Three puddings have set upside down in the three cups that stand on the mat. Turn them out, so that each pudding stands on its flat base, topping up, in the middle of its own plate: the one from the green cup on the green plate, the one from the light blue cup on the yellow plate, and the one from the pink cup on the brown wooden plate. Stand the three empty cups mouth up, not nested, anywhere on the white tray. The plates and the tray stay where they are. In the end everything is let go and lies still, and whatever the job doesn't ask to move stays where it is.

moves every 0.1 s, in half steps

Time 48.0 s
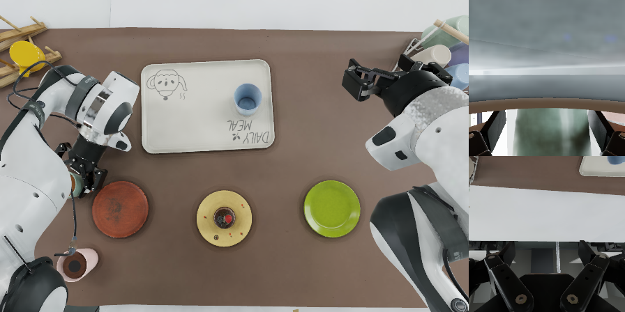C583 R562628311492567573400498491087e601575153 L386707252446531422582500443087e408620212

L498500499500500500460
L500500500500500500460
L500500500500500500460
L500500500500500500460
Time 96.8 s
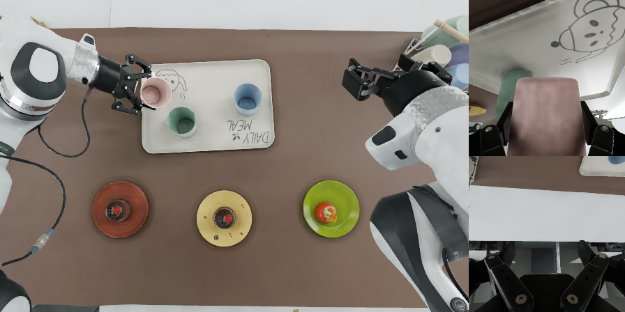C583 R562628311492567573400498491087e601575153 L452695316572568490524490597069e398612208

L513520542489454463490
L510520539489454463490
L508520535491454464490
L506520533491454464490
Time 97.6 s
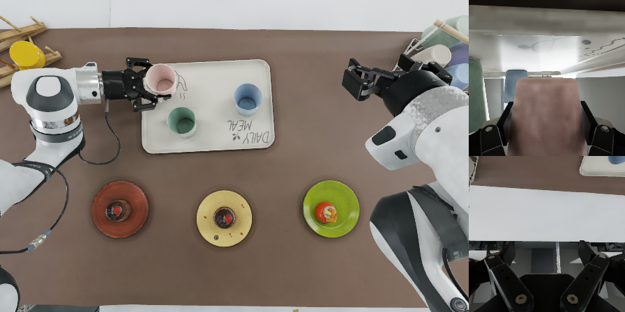C583 R562628311492567573400498491087e601575153 L457701326592535518481498598069e392617211

L497528514494480487490
L496520511497486492490
L493518508499490497490
L489518506500492500490
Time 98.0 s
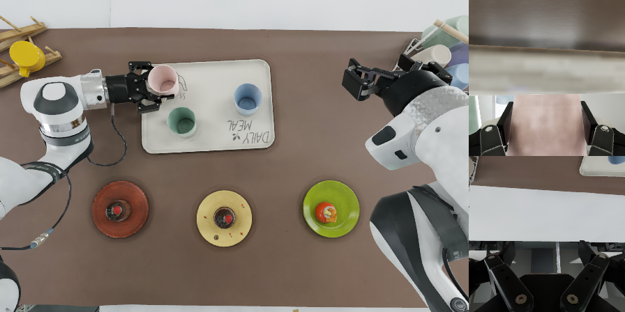C583 R562628311492567573400498491087e601575153 L458704327593530522477501597069e391619212

L489516506499492502490
L489516506501492503490
L489516506501492503490
L490512504501494503490
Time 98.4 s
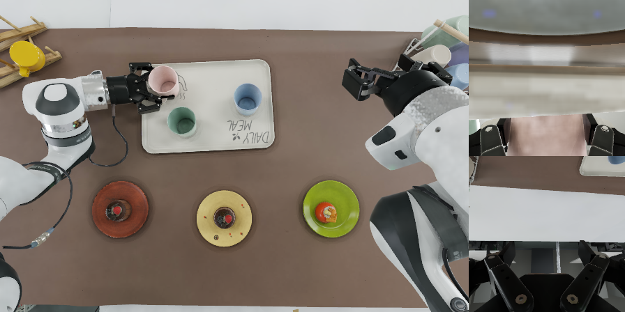C583 R562628311492567573400498491087e601575153 L458705327593530523476501597069e391620213

L490510504499494502490
L490506504499494502490
L490504504499494502490
L488504502501494503519
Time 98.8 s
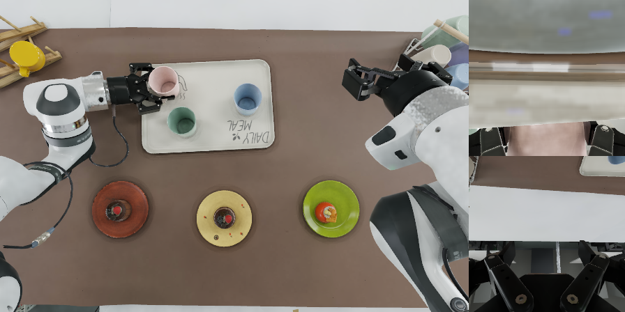C583 R562628311492567573400498491087e601575153 L458706327593530523476501597069e391620213

L487504499501494503519
L488504497499496502519
L491506496499496502512
L491506494
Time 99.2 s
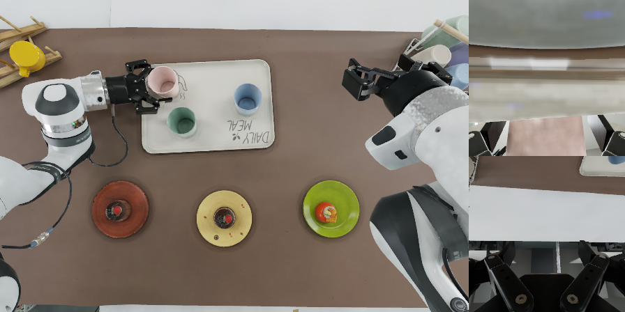C583 R562628311492567573400498491087e601575153 L457706328592530524475501597088e390620213

L493506495
L493506495
L493504495
L495502496
L497498497
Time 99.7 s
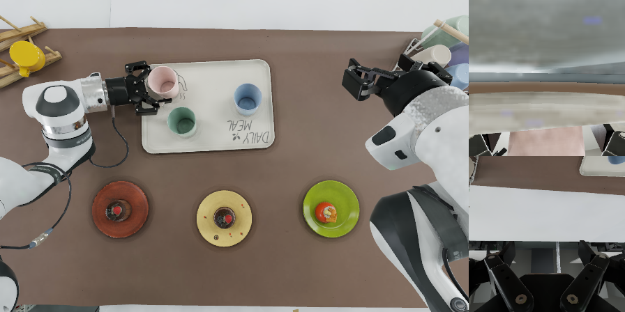C583 R562628311492567573400498491087e601575153 L457707327592531525474501596088e390620213

L499496497
L499494497
L499494497
L499494497
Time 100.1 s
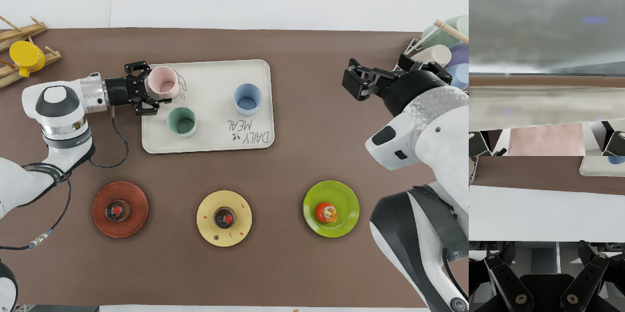C583 R562628311492567573400498491087e601575153 L456706327592531525473501596088e389619212

L499498497
hold
hold
hold
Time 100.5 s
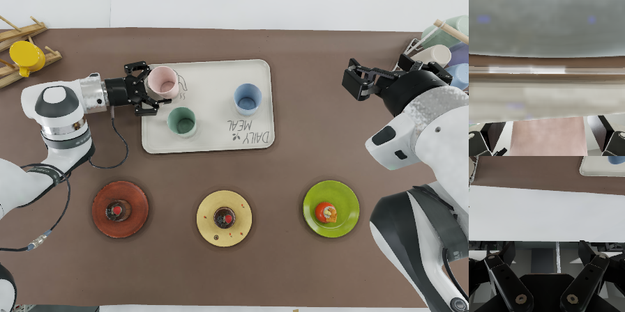C583 R562628311492567573400498491087e601575153 L456706327592531525473501596088e389619212

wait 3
L494498500
L488496497
L478492496
L470486490
L461480484
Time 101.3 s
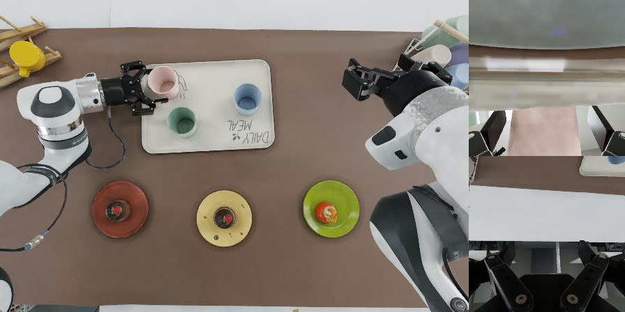C583 R562628311492567573400498491087e601575153 L453706327591531526472501596088e388618211

L456474480
L446464474
L439458469
L442446468
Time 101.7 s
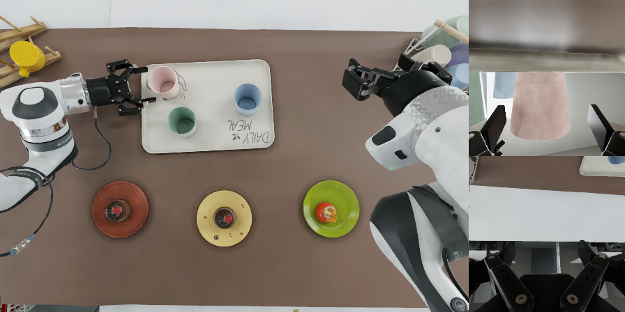C583 R562628311492567573400498491087e601575153 L445701326591530528470500596088e386614209

L449436467498506499500
L459428469497508501500
L468424468497508503500
L475422471494508504500
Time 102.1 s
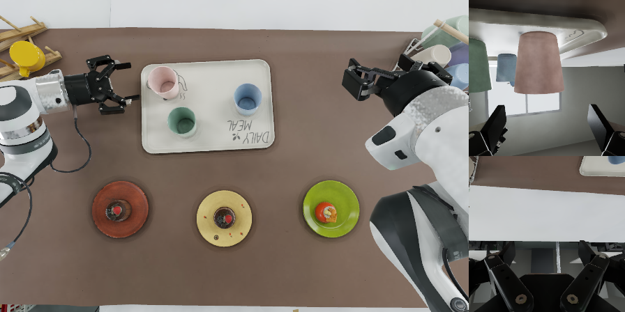C583 R562628311492567573400498491087e601575153 L438690325591529529470498596088e383608204

L481420473492506503500
L482422474490506503500
L481424473490506503500
L486450475490508503500
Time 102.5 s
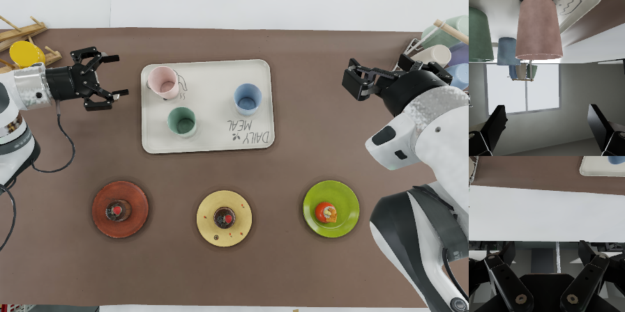C583 R562628311492567573400498491087e601575153 L435677324591529529470498595088e384603200

L490476477490508503500
L495498479490506503500
L500508483490506503500
L500510483490506503500
